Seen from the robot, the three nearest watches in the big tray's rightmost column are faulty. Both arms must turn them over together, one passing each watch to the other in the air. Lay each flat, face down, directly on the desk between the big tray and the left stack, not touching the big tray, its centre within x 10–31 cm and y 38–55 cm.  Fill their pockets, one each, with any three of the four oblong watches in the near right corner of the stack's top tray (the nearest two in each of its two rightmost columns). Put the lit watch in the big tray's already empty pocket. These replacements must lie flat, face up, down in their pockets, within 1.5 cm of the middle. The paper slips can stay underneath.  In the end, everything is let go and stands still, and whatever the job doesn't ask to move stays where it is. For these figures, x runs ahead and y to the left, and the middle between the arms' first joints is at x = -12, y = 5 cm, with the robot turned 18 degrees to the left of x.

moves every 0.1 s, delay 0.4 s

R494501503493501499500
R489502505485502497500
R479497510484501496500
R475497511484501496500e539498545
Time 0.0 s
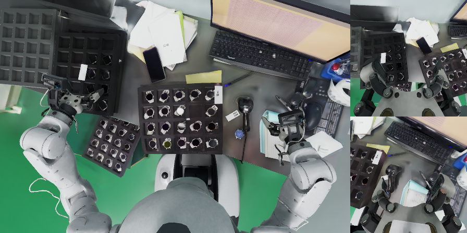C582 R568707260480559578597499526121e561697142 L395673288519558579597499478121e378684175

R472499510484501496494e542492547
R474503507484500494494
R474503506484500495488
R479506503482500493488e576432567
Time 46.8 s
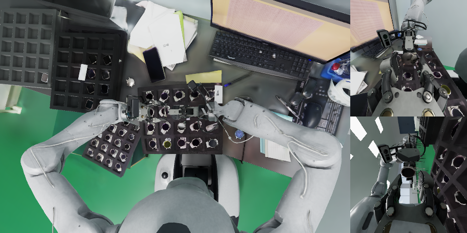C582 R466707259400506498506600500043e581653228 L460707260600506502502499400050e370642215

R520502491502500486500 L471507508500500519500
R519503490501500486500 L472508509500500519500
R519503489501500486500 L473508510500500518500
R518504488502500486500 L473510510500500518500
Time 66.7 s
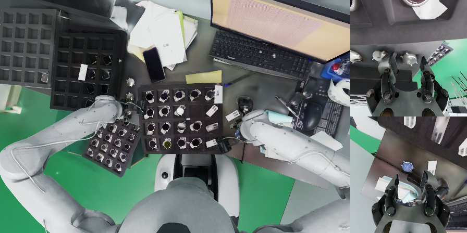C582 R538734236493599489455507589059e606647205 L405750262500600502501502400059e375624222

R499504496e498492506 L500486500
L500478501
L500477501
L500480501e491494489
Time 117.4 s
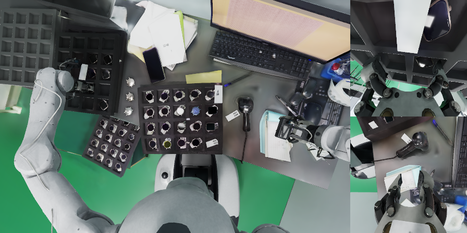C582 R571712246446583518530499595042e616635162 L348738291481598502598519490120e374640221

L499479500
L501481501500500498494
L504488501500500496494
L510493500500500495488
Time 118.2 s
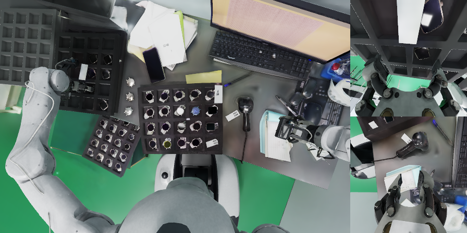C582 R571712246446583518530499595042e616635162 L350731290485599501598515489112e372636219

L509500501500500497488
L508500500500500497488
L506500500500500498488
L505500499500500498488
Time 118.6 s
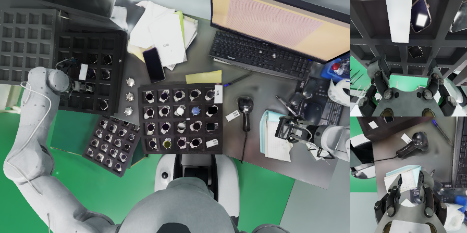C582 R571712246446583518530499595042e616635162 L354731290492600501599508490093e371635218

L505500499500500498488
L506500499500500498488
L505500499500500498488
L503500499500500498488
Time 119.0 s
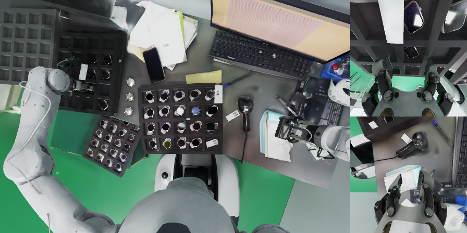C582 R571712246446583518530499595042e616635162 L357731290494600501599506490079e371635218

L500500499499500499488
L499500499500500500488
L499500500500500500488
L499500500500500500489
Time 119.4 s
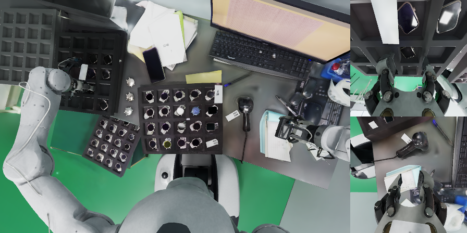C582 R571712246446583518530499595042e616635162 L359731290497600501599503489062e371635218

L499500500500500500493
hold
hold
hold
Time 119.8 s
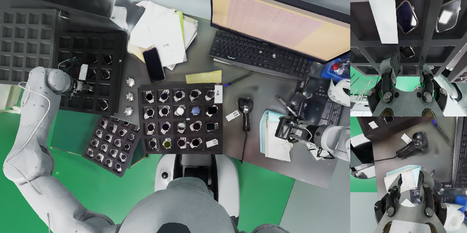C582 R571712246446583518530499595042e616635162 L358731290497600500599503490045e371636218

hold
L500508500500500503500
L500515500500500507500
L502516499500500505500
L502512499
L499507499
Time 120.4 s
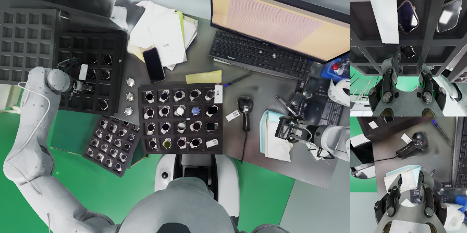C582 R571712246446583518530499595042e616635162 L358731290496600501599504490043e371636218

L499505499
L500504499
L500504499
L500503499499500500495
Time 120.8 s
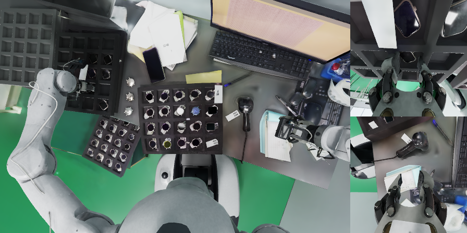C582 R571712246446583518530499595042e616635162 L359736290492600502599508490043e372637219

L500503499499500500495
L500502499500500500492
L500502499500500500495
L500502499500500500495
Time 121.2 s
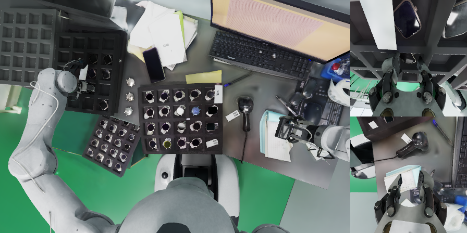C582 R571712246446583518530499595042e616635162 L358737290492600501599508490041e372638219

L500501499500503500505
L500499498500505500500
L500500498500510500500
L500500497499514500500
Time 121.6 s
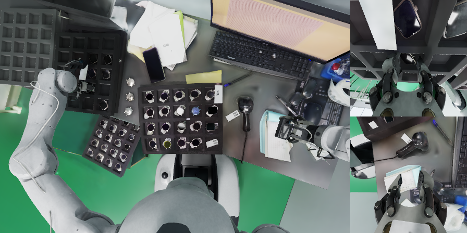C582 R571712246446583518530499595042e616635162 L358737290492600501599508490040e372638219

L499500497499515501505
L498501497500515501500
L498500498500508500514
L498499498
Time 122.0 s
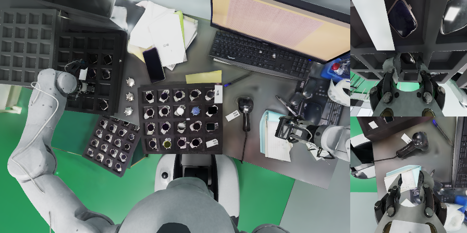C582 R571712246446583518530499595042e616635162 L359737290493600502597508477037e372637218

L498494498
L498489498
L499491499500493500505
L500494501500485499500
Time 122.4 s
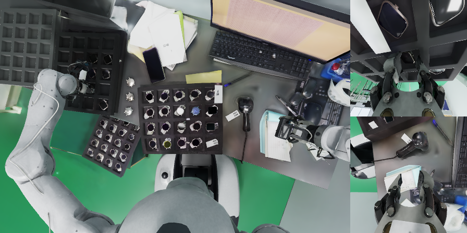C582 R571712246446583518530499595042e616635162 L359736290493600503593508465035e371636218

L501495503500482498500
L501496504500482498500
L501498503500490498500
hold
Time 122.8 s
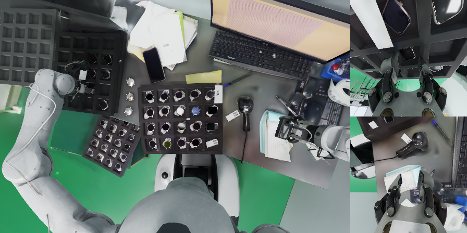C582 R571712246446583518530499595042e616635162 L359733289493600502596507474044e370635217

hold
hold
hold
L498504500500500502500
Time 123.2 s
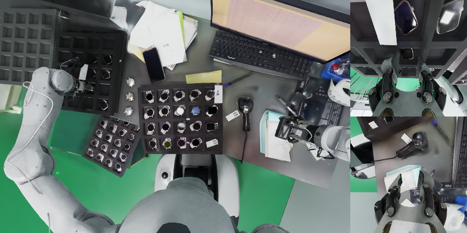C582 R571712246446583518530499595042e616635162 L359732290495600501599505489044e371636218

L497509499499499504500
L498511499499500504500
L499510499
L498507499
L499505499
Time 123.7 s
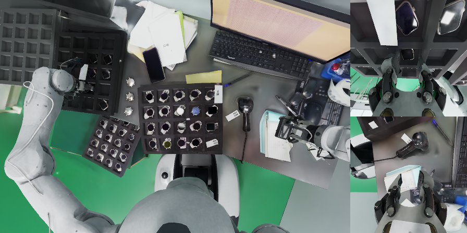C582 R571712246446583518530499595042e616635162 L359734290493600501599507490044e371636218

L499505499
L499505499
L499505499500500502500
L499504499500500504500
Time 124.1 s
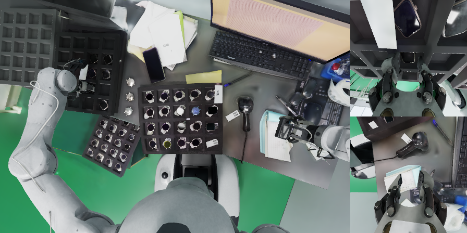C582 R571712246446583518530499595042e616635162 L359736290491600501599509490042e373638219

L499504498500500503495
L500503498500500501495
L500502498500500500490
L501502498500501500490
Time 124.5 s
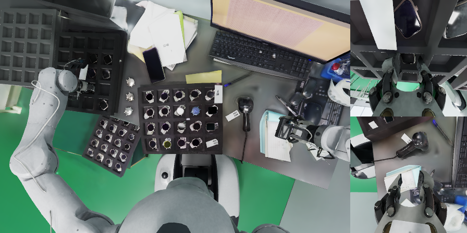C582 R571712246446583518530499595042e616635162 L358737290489599501599511490040e373638219

L501503498499501500490
L501503498499501500495
L502503498499500500495
L502497499500500500495
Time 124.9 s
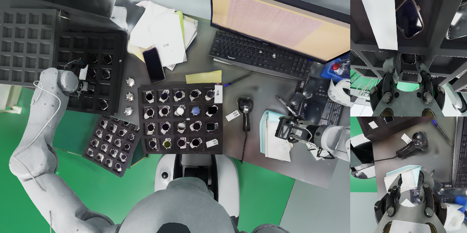C582 R571712246446583518530499595042e616635162 L358737291488599502599512491036e373638219

L502492500500500500505
L501478500
L498467501
L498468502
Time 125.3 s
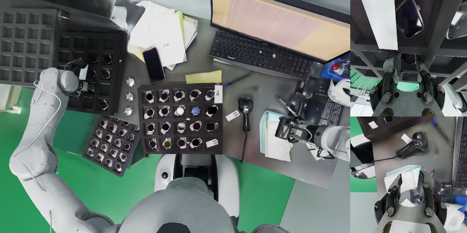C582 R571712246446583518530499595042e616635162 L358737290488599501599512490035e372637219

L500500500
L500500500
L499498497
L499493502
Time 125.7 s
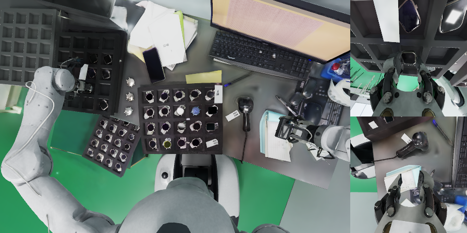C582 R571712246446583518530499595042e616635162 L358728290488599501599512490035e370634218

L499498501
hold
hold
L508499503499502500500e503500503
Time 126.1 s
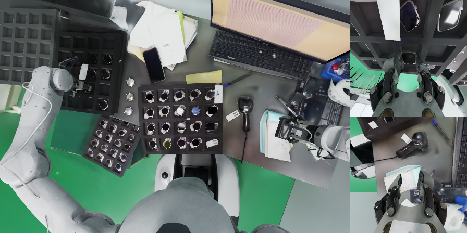C582 R571712246446583518530499595042e616635162 L359728290488599501599512490035e370633217

L533501511499507499500e509500510
L570503521499514498500e518501520
L606503523499521498500e527500528
L635501517498528498500e537500533
L655499503498533497500e545500535
L666496484499536497500e553499534
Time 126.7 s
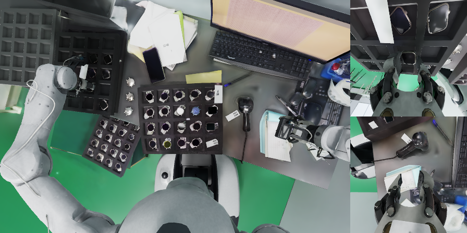C582 R571712246446583518530499595042e616635162 L376729294489599501597511478035e376633223

L601497483499522498500e534499520
L600495469499523499500e538499518
L618492448500530500500e551498519
L600493454499526498500e541499515
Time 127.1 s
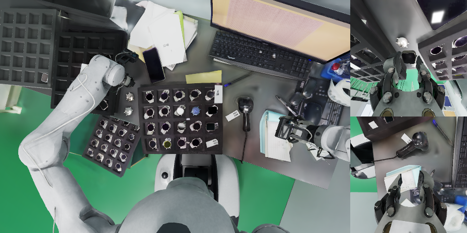C582 R571712246446583518530499595042e616635162 L429728293492600502582508443035e390633232

L582492446500524499500e540498510
L587490427501528500500e549497509
L603487398500536498500e562497508
L574488405501530499500e554498502
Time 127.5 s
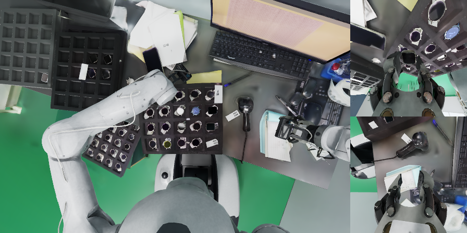C582 R571712246446583518530499595042e616635162 L470726275496600503557505418035e408632239

L551490418500525499500e544498499
L533493436500520499500e533498497
L517495463501512500500e520498498
L506498485500505500500e508499499
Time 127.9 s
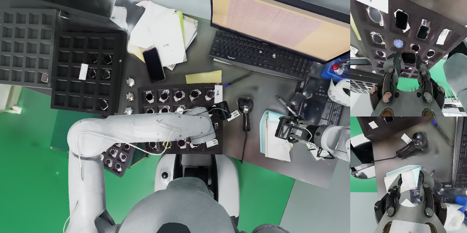C582 R571712246446583518530499595042e616635162 L503721238498600506518506402035e428632241

L502499498
hold
hold
hold
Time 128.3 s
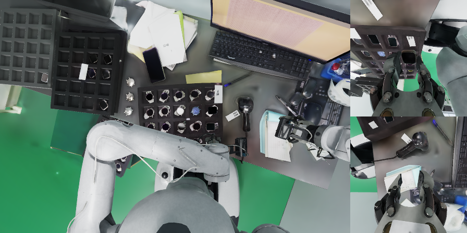C582 R571712246446583518530499595042e616635162 L509720224500600506504506400035e437631240

L499512500
L499524501
L497534499500499501500
L498537499e507514498
L498535498e507514497
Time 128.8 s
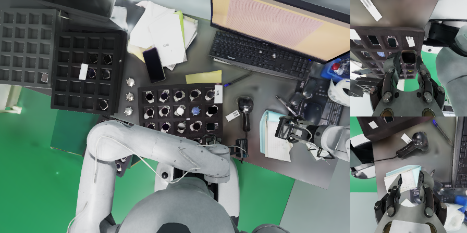C582 R571712246446583518530499595042e616635162 L509722224500600507504507400035e438633240

L497532499
L498525498
L499520498
L501515498
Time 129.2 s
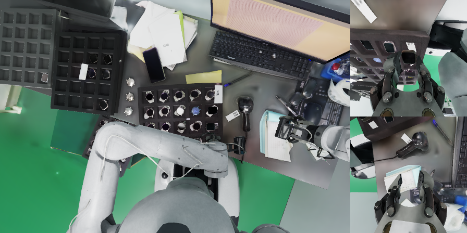C582 R571712246446583518530499595042e616635162 L509735225500600507505507400035e439638239

L501513499
L502509499e499512498
L501507499e498512498
L501506497
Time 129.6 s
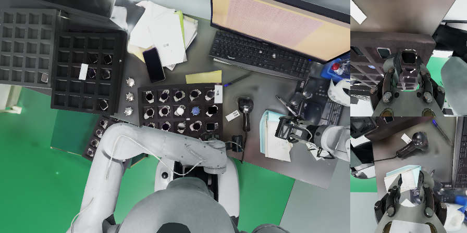C582 R571712246446583518530499595042e616635162 L509742225499600507505507400035e440642238

L500505499
L500503500500500500514
L500502499500500499508
L500501499500500499505
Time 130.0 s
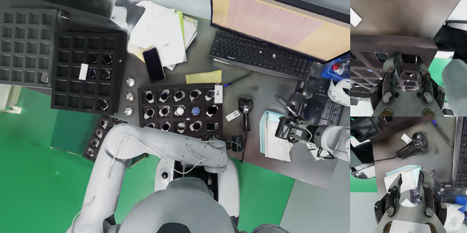C582 R571712246446583518530499595042e616635162 L509745225499600507505507400035e440645237

hold
hold
hold
L500494501
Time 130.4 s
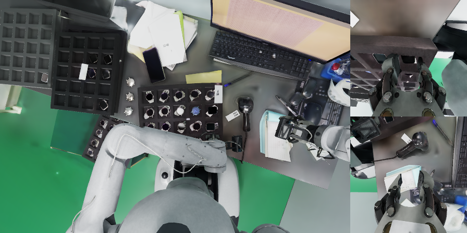C582 R571712246446583518530499595042e616635162 L509746224500600506505506400041e440646237

L500487501
L500474501
L500466499
L501462499500500500540
L501463500500500500540
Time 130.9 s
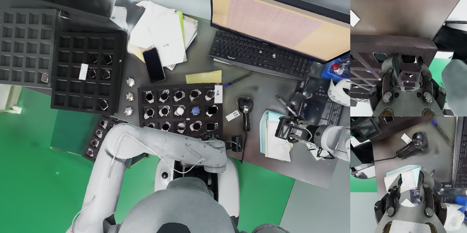C582 R571712246446583518530499595042e616635162 L509744225500600507505507400042e440644238

L502463500501500499540
L501463500501500499540
L501469499500501500535e499472502
L501476500500500500522e501473500
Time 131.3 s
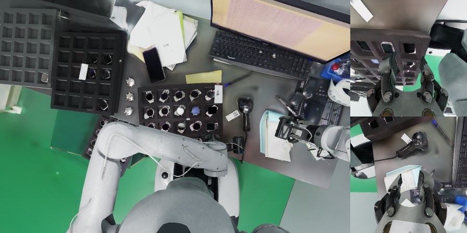C582 R571712246446583518530499595042e616635162 L509730224499600506505506400073e438637239

L500487501501501500508
L500496500
hold
hold
